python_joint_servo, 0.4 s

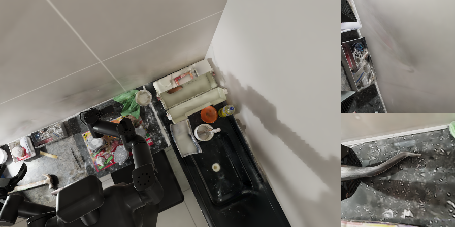R joints -55 -1 80 -52 -179 -43 -36, 519 37 19, 23 22 -95, -97 4 -23, 17. L joints 4 7 48 -130 -31 48 -90, 375 452 292, 77 -27 -58, -34 -94 -1, 103. Camera 134 -370 1490, 13 -5 -99, -39 -92 0
right.servo_j([-0.963, -0.009, 1.404, -0.902, -3.130, -0.744, -0.631])
right.gripper.move(0.017)
left.servo_j([0.063, 0.128, 0.829, -2.264, -0.550, 0.833, -1.569])
left.gripper.move(0.103)

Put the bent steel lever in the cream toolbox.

right.servo_j([-0.991, -0.176, 1.417, -1.261, -3.125, -0.924, -0.711])
right.gripper.move(0.000)
